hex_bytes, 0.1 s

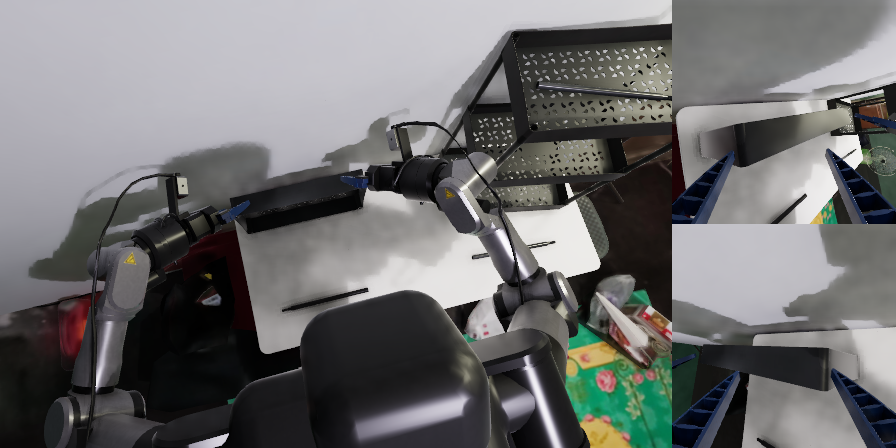R 55 919 338, -67 68 31, 75 60 29, 91. L -236 921 263, 55 60 58, 73 -68 1, 90. Camera 1160, 0 97 24, 100 0 0

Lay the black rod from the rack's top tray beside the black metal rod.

7FE7D77BF8008008001B87F98337C48008008001D7
